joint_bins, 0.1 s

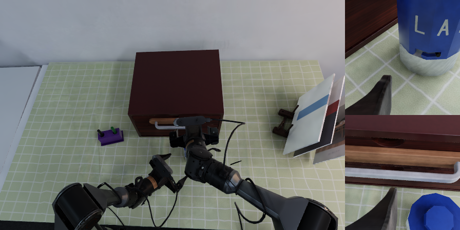R joints 58 95 -81 -45 54 68, 333 1 225, 70 7 -71, 12 -99 1, 99. L joints -42 97 -18 4 -46 0, 259 59 62, 63 -62 -47, -72 -70 -5, 99. Camera 3 -11 945, 47 10 -88, 7 -99 -8

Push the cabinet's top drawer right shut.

128 128 128 128 128 128 254 128 129 128 128 126 129 255
